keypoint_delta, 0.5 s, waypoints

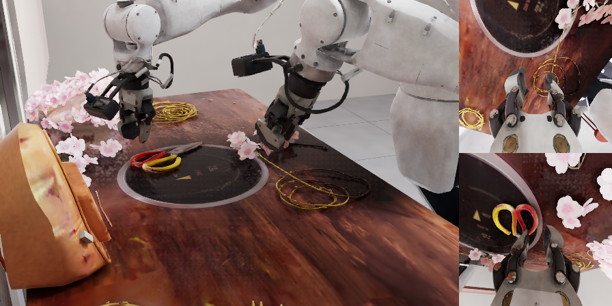R -202 385 1020, -2 100 -3, -79 0 61, 30. L 85 314 833, -31 89 33, 70 -2 72, 37. Camera 438, 0 38 92, 100 0 0

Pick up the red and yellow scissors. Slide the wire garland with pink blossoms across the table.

R501501499504501498497501503 L481514558529505494526509511
